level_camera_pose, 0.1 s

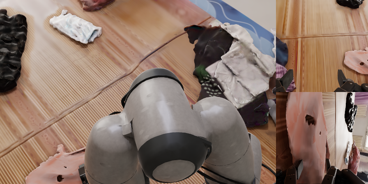R -189 1044 344, -36 47 81, -22 -88 42, 51. L -470 713 120, -28 89 37, 80 0 60, 89. Camera 1059, 0 84 55, 100 0 0
R453761336464547581478412542051 L383678280472589537580500560089

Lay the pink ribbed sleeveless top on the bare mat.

R451761335462547580480412543035
